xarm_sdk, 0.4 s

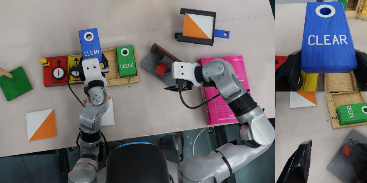R 286 -113 142, 11 75 -65, 99 -12 2, 46. L 393 115 130, 95 10 -31, 9 -100 -3, 60. Camera 81 0 921, 22 -2 -97, -10 -100 0
right.set_servo_cartesian([286.1, -113.4, 141.8, 177.9, -49.1, 84.7])
right.set_gripper_position(474)
left.set_servo_cartesian([392.7, 114.7, 129.7, -175.3, -71.8, 0.9])
left.set_gripper_position(614)

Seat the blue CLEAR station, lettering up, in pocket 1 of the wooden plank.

right.set_servo_cartesian([286.1, -113.6, 141.7, 177.8, -49.0, 84.8])
right.set_gripper_position(488)
left.set_servo_cartesian([386.1, 97.7, 111.3, -178.2, -68.0, 2.1])
left.set_gripper_position(473)
